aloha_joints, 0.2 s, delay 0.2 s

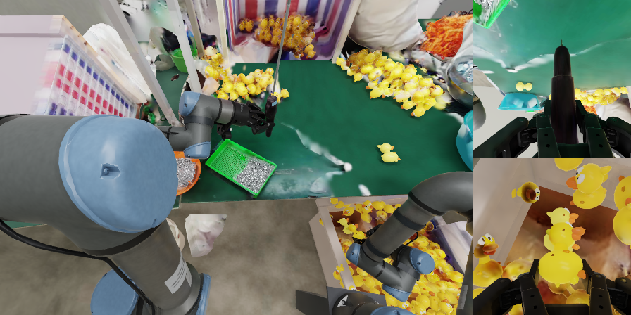R joints -119 -178 -123 46 115 -60, 315 -505 -361, 39 26 -88, 55 -84 0, 52. L joints -87 -110 -120 -15 36 -121, 572 -16 169, 29 -79 -54, 94 35 -1, 33. Camera 76 0 760, 49 12 -86, 13 -99 -7
[-1.524, -1.925, -2.095, -0.266, 0.635, -2.112, 0.37, -2.070, -3.111, -2.154, 0.798, 2.001, -1.044, 0.59]

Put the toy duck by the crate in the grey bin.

[-1.524, -1.925, -2.095, -0.266, 0.635, -2.112, 0.00, -2.068, -3.121, -2.144, 0.797, 2.000, -1.043, 0.13]
